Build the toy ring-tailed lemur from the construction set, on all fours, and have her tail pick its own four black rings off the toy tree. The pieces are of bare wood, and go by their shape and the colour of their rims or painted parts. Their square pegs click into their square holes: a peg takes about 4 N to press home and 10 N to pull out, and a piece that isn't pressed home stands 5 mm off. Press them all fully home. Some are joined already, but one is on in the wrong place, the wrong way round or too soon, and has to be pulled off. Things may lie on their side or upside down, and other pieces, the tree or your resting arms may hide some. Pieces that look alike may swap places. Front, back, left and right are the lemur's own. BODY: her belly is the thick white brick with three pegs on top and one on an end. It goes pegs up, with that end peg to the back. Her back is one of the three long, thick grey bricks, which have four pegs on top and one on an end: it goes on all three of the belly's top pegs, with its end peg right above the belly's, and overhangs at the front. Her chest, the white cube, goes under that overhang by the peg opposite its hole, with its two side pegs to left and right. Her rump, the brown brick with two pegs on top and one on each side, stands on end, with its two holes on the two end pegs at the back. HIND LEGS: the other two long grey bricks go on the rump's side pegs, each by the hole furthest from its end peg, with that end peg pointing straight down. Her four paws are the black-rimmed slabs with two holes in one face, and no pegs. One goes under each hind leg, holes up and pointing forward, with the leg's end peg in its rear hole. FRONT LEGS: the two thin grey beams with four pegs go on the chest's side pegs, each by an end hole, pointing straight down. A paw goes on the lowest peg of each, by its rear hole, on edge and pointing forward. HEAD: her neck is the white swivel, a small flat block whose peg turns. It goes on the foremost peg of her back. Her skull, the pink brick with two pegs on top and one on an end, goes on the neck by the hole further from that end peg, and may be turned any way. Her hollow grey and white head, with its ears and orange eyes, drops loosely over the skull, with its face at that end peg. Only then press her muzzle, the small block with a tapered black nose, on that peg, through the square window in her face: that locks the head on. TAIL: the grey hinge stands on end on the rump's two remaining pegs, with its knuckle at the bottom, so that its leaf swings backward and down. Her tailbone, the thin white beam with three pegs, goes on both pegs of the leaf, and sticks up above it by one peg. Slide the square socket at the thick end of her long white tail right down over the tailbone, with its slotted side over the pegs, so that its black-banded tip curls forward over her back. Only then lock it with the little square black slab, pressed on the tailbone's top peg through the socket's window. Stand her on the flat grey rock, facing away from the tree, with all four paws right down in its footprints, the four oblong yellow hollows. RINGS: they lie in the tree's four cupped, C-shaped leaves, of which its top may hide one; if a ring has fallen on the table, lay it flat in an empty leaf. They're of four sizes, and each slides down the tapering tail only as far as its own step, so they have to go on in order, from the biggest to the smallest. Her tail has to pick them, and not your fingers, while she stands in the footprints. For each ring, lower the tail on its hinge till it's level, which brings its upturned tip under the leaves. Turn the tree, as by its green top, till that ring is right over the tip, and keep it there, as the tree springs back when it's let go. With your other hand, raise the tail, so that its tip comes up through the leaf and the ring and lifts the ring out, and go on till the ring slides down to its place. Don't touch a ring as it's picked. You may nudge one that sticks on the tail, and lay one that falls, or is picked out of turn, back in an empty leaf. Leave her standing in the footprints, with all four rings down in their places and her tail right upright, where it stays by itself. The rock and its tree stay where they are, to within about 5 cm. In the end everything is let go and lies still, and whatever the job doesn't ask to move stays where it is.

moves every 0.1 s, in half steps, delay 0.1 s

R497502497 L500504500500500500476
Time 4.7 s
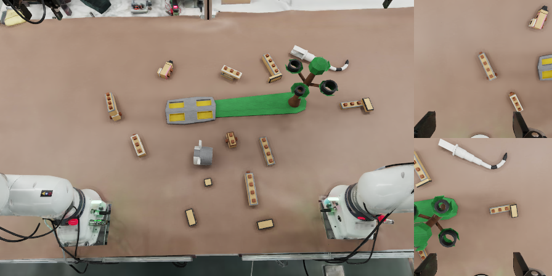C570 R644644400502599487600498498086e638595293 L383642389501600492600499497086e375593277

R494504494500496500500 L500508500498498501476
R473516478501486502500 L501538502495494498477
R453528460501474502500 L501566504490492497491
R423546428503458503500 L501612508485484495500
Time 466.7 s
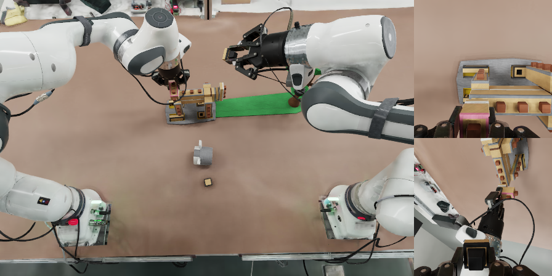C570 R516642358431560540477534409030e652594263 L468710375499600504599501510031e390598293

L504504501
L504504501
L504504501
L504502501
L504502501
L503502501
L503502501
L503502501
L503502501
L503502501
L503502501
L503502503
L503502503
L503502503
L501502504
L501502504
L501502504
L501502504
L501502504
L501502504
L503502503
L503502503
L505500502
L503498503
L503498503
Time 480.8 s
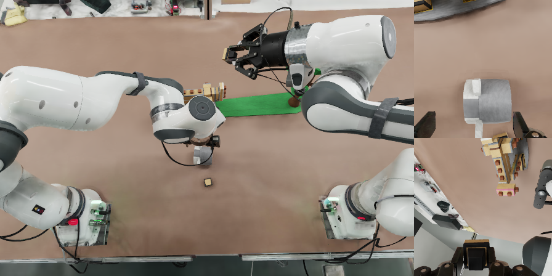C570 R516642358431560540477534409030e652594263 L493733322497600502600503492086e400601291

L525508506
L523508504
L523508504
L523508504
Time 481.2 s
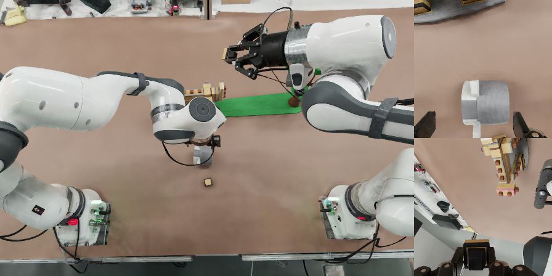C570 R516642358431560540477534409030e652594263 L494733322497600503600503492086e400601291

L523508504
L523508504
L520508501
L515508501
L509506501
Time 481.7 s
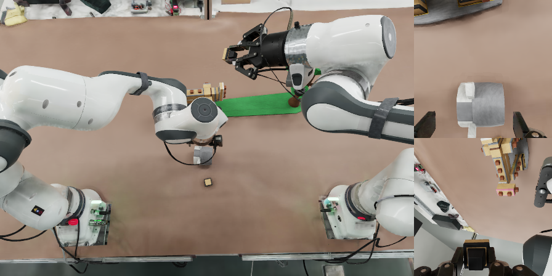C570 R516642358431560540477534409030e652594263 L496733322498600503600502493086e401601292

L503504501
hold
hold
hold
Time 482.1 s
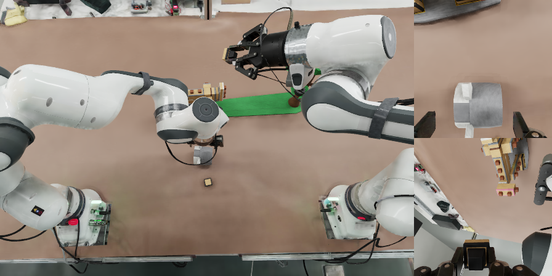C570 R516642358431560540477534409030e652594263 L496734322498600503600502493086e402602293

hold
L501514502
L501526502497500499500
L500536500
L499532498
L497530497497500497500
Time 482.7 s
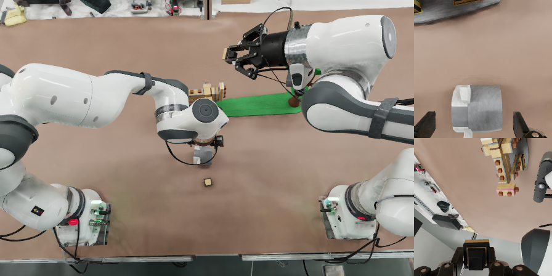C570 R516642358431560540477534409030e652594263 L497737323499600503600502493086e403603295

L499524496
L497520499
L495520498497500499500
L492520496
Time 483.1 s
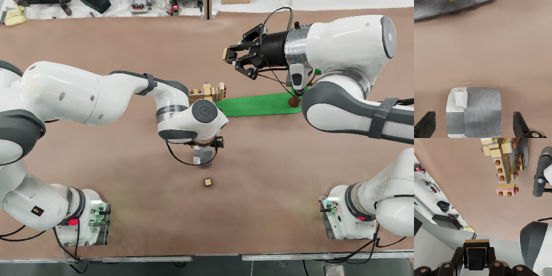C570 R516642358431560540477534409030e652594263 L497741323500600501600500493086e404604298

L492520496
L493516498
L494510496
L494506496
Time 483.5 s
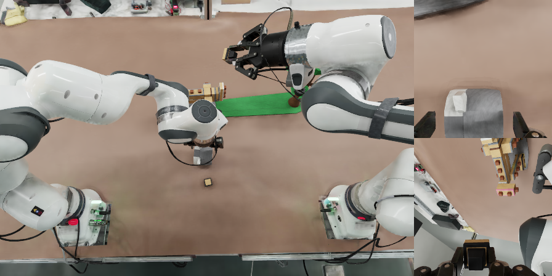C570 R516642358431560540477534409030e652594263 L497743323500600500600500493086e405605299

L495502498
L495500498
L495500498
L495500498
L495500498
L493500498
L493500498
L493500498
L494498500
L494498500
L496498499
L496498499
L496498499
L496498499
L496498499
L496496501
L496496501
L496496501
L496496501
L496496501
L497496503
L497496503
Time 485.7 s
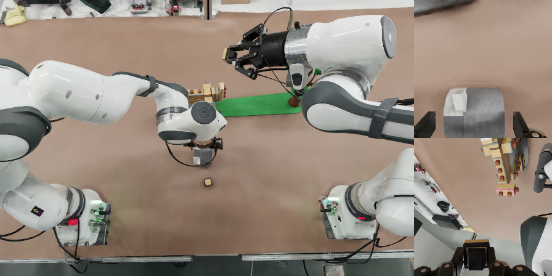C570 R516642358431560540477534409030e652594263 L497744323500600500600500493086e405606299

L497496503
L496496501
L498494501
L498500501
L498506501
L498510501501500497500
L497510499
L499508498
L499504498
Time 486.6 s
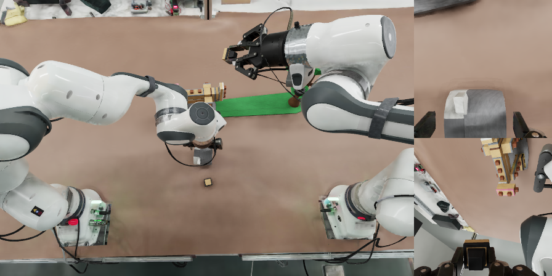C570 R516642358431560540477534409030e652594263 L496745323501600500600499493086e405606300

hold
L502504499
L502506499
L502510499
L502512499
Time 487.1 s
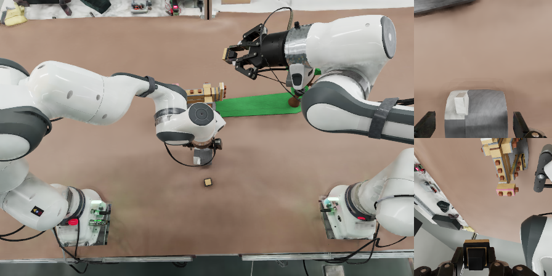C570 R516642358431560540477534409030e652594263 L496746323501600501600499493086e405606300

L504514499
L505516496
L505518496
L507520495
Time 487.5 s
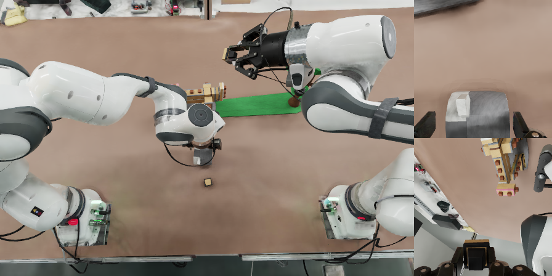C570 R516642358431560540477534409030e652594263 L496746323501600502600499493086e405606300

L508518497
L508516497
L508514497
L508512497
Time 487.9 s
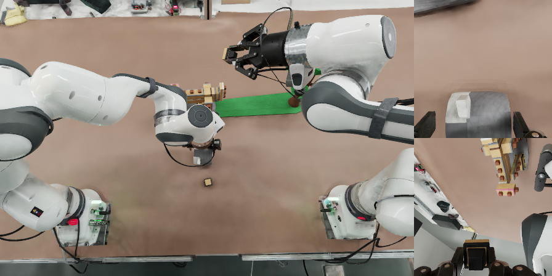C570 R516642358431560540477534409030e652594263 L495747323501600502600499493086e406606300

L509512497
L509512497
L509510497
L508508499
L508508499
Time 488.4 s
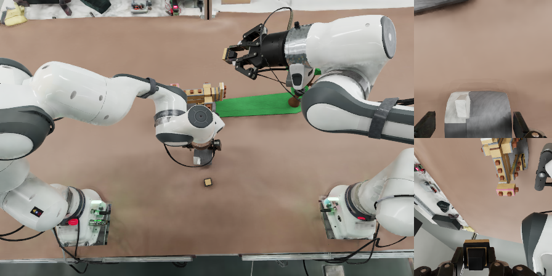C570 R516642358431560540477534409030e652594263 L495748323501600501600499493086e406606300

L508506499
L508506499
L508506499
L508506499
L508506499
L509506501
L509504501
L508502504
L508500504
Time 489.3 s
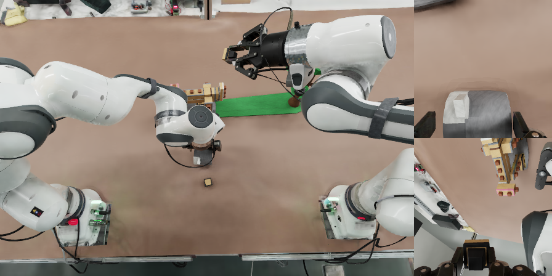C570 R516642358431560540477534409030e652594263 L495749322501600501600499493086e406607301

L506500504
L506498504
L505498502
L507498502
L507498502
L505498502
L506498504
L506498504
L506506504
L506512504
L507516502
L507518502
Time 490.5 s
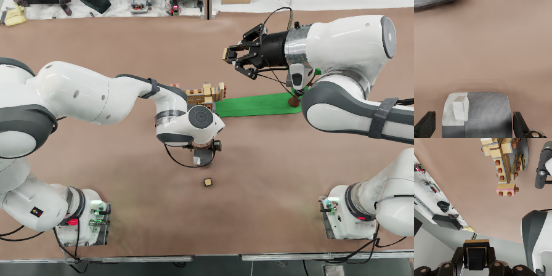C570 R516642358431560540477534409030e652594263 L496750323501600501600499493086e407607301

L507520502
L508518504
L508512504
L508506504
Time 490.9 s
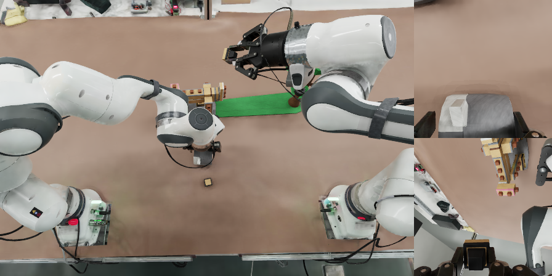C570 R516642358431560540477534409030e652594263 L495753322501600500600499493086e408609303

L508500504
L508498504
L506498504
L503498503
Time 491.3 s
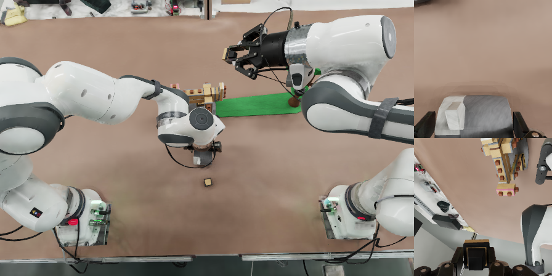C570 R516642358431560540477534409030e652594263 L496753323501600500600499493086e408609303

hold
hold
L500502500501500502460
L498502501501500502460
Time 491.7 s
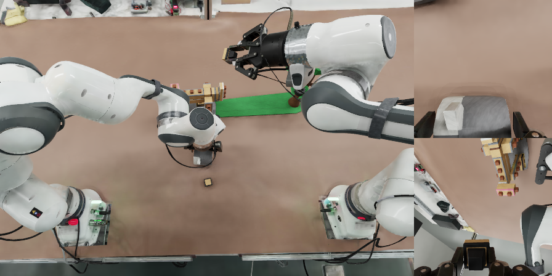C570 R516642358431560540477534409030e652594263 L497753323502600501600498493086e408609303

L498502501501500502460
L498500501501500502460
L498500501499500503460
L498500501499500503460
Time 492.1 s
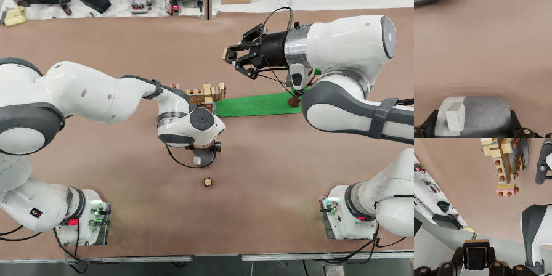C570 R516642358431560540477534409030e652594263 L497753323502600501600498493075e409609303

hold
hold
hold
hold
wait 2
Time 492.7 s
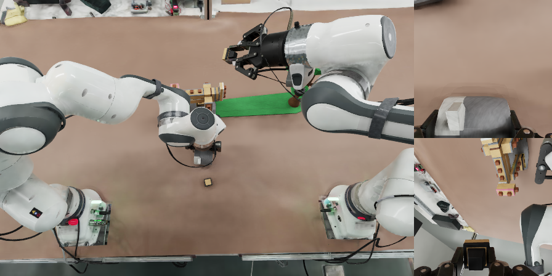C570 R516642358431560540477534409030e652594263 L497753323501600501600499493075e409609303

L499502496
L499502496
L499502496
L499502496
L499502496
L499502496
L499502496
L499502496
L499502496
L499502496
L499502496
L499502496
L499502496
L499502496
L499500496
L499502496
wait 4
L499498496
L499496498
L499478498
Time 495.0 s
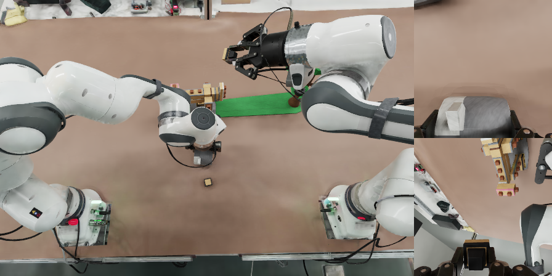C570 R516642358431560540477534409030e652594263 L497753323501600501600500493076e409609303

L497460499
L496424508502496499490
L493388522506490498490
L480346550508472497490
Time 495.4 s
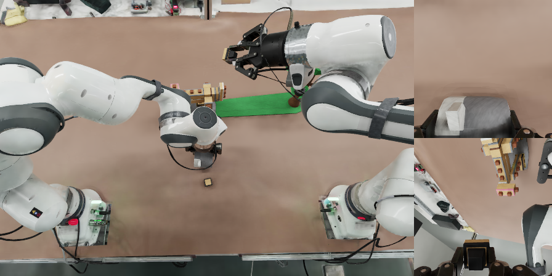C570 R516642358431560540477534409030e652594263 L497751320499600496600500494076e408608302

L463320569512458498490
R497502499502498499490 L445302588513440500490
R494504496501496497490 L433296597515426499490
R479518484503490486490 L427304603515414501490
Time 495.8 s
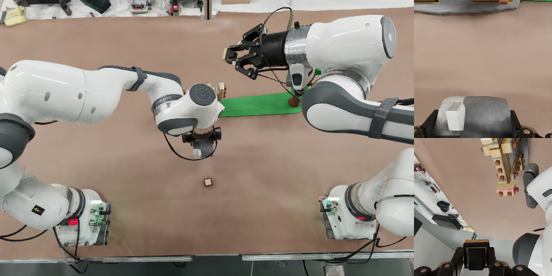C570 R516642358431560540477534409030e652594264 L494729327500600495599501516076e400601293

R466532470504482475490 L425314604515406501490
R447552453508472457490 L426332606513402500490
R431566444511464443490 L428346605510400498490
R430578442516458432490 L430364606508398499490
